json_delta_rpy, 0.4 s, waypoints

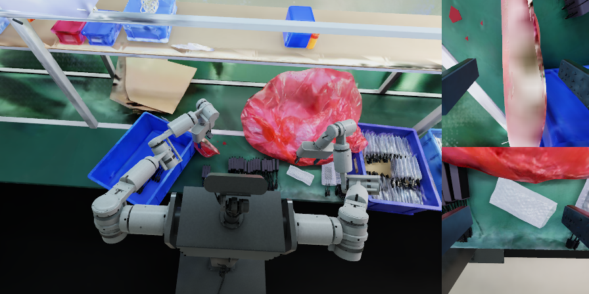R 424 -414 154, 5 2 -100, 1 -100 -2, 94. L 536 144 126, 0 0 -100, -85 52 0, 84. Camera -175 39 1275, 51 1 -86, 5 -100 2

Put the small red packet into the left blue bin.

{"right": {"rotation": {"roll": 0.0, "pitch": 0.0, "yaw": -0.1}}, "left": {"position": {"x": -0.5, "y": 0.0, "z": -1.8}, "rotation": {"roll": 0.0, "pitch": 0.1, "yaw": 0.0}, "grip": 0.84}}
